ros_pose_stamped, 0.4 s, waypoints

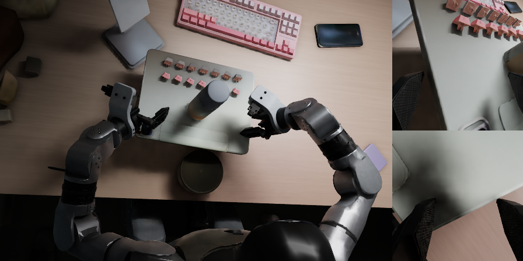R 294 -103 103, 0 39 -92, 77 -59 -25, 57. L 322 145 123, 64 -60 -49, -37 -79 48, 82. Camera 131 208 884, 17 -22 -96, 4 -97 23
right_pose: {position: {x: 0.2936, y: -0.1031, z: 0.1032}, orientation: {x: -0.888, y: -0.414, z: -0.082, w: 0.180}}
right_gripper: {position: 0.0566}
left_pose: {position: {x: 0.3218, y: 0.1453, z: 0.1227}, orientation: {x: 0.860, y: -0.072, z: 0.396, w: 0.314}}
left_gripper: {position: 0.0822}

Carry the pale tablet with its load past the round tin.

right_pose: {position: {x: 0.2822, y: -0.1452, z: 0.1268}, orientation: {x: -0.874, y: -0.402, z: -0.141, w: 0.235}}
right_gripper: {position: 0.0550}
left_pose: {position: {x: 0.3088, y: 0.0043, z: 0.1494}, orientation: {x: 0.811, y: -0.189, z: 0.359, w: 0.422}}
